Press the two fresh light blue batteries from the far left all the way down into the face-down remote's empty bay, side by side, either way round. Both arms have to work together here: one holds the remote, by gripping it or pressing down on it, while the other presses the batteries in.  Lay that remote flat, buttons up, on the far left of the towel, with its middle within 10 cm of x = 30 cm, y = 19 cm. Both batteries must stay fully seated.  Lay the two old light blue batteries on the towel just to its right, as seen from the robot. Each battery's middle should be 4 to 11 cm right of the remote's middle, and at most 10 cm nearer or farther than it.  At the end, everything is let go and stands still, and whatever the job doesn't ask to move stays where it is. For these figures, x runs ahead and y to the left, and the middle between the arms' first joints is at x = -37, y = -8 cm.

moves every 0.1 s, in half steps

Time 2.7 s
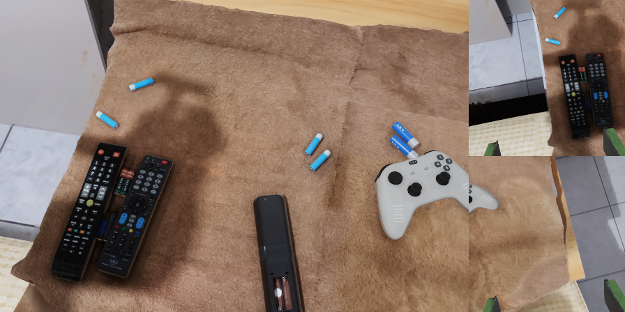C560 R597606275514588546595501469088e538562136 L421605327514589544596498474087e397561178

R486512508496498500500 L507512511499504502500
R471522517492496502500 L513524524495510504500
R442544537485494502500 L528550550491518506491
R426554549479494504500 L536562569490524508491
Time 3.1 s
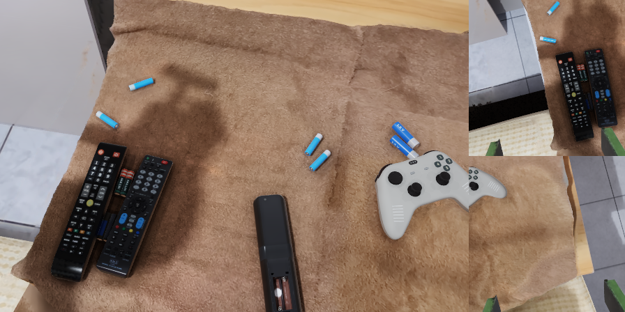C560 R589613279512591539596499473088e541557141 L425612333514591539593501464081e397553189

R412564559476492504500 L542574582489526510486
R411564561476490504500 L542576584487528511493
R410566560476490504500 L544576585487530511487
R408566559475492503500 L544574585487530511493
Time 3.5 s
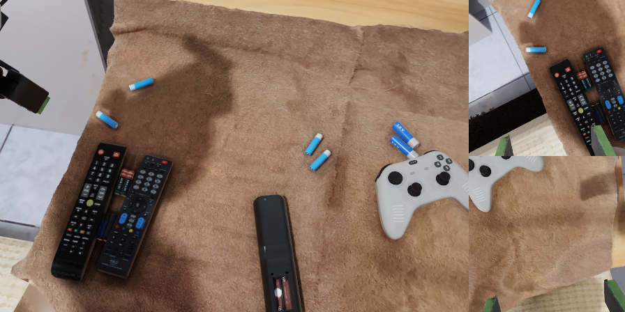C560 R572626289508597524598497480088e547545156 L433627348514595529585504447070e399539215

R409566561475492503494 L545574584487530511485
R409566561475492503494 L545576584487528511490
R408566559475492503494 L546576586487528511485
R408566559474490505500 L544578585488530512492
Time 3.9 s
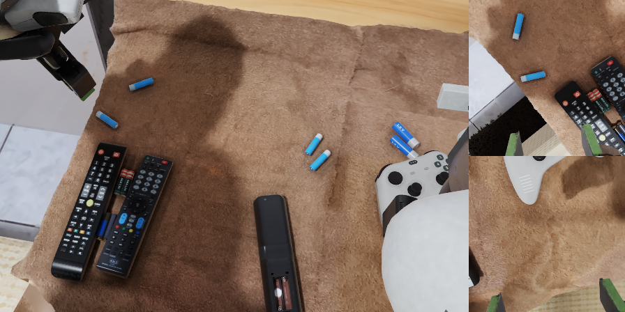C560 R550643302504600504599496488082e550536187 L443646367509598515568505427051e411536249

R408564559474490505500 L544576585487530511485
R409566561474492505500 L543576583487528511492
R410564560475492503500 L542572582487528511487
R410566560476490502500 L542570577488526509494
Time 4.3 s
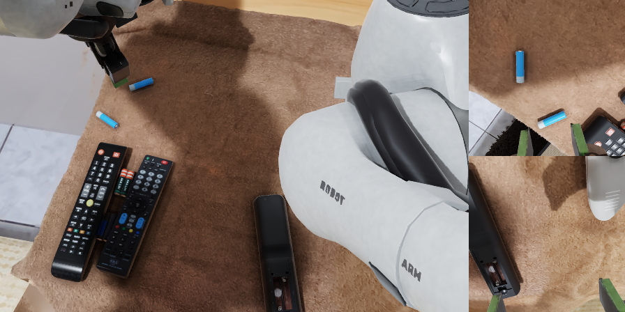C560 R531657314501599485600498496081e552539217 L452663383503600505551502414036e424545274

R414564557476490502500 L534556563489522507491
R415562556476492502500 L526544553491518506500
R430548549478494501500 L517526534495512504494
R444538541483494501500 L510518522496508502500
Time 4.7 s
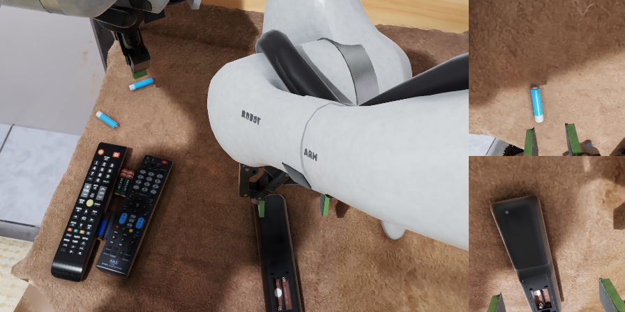C560 R515670324501595469600500502081e551551242 L458671392500600499540500408028e430554287

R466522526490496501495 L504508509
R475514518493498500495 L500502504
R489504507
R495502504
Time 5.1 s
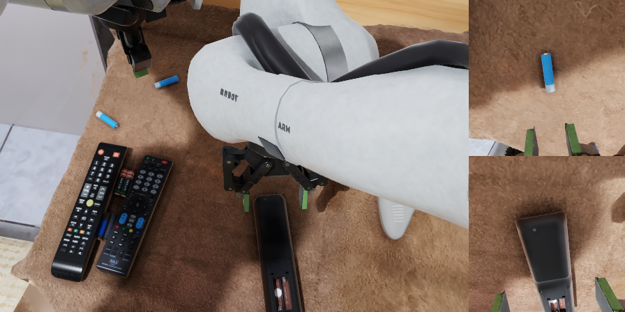C560 R510673327501594465600500503076e549557249 L458672393499600499539499408028e431555288

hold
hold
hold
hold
